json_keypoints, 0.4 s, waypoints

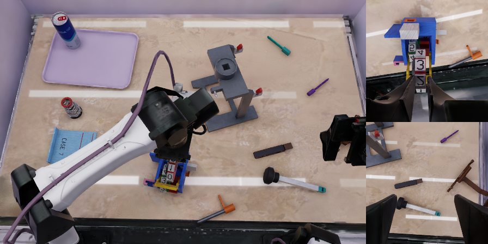R 227 -335 287, 82 6 -57, 7 -100 0, 85. L 203 30 183, 19 -2 -98, -19 -98 -1, 16. Camera 1 -10 907, 37 3 -93, 2 -100 -2
{"right": {"points": [128.5, -341.3, 355.2, 223.5, -282.3, 287.1, 230.7, -386.7, 287.1]}, "left": {"points": [180.3, 33.2, 300.7, 200.0, 12.8, 182.7, 206.9, 48.0, 183.2]}}

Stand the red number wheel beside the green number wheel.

{"right": {"points": [128.5, -341.3, 355.2, 223.5, -281.9, 287.2, 230.7, -387.1, 287.1]}, "left": {"points": [183.7, 28.9, 290.7, 206.2, 14.2, 173.4, 209.9, 33.9, 173.3]}}
